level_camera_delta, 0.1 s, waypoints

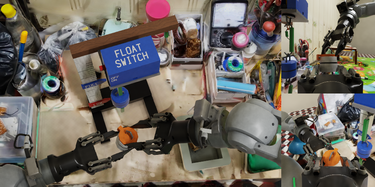R -22 877 229, -79 60 9, 24 17 96, 45. L -35 913 226, 93 0 37, 37 -5 -93, 46. Camera 1148, 0 93 36, 100 0 0

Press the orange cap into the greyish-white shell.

R500499496495519497455 L502497496504480502455
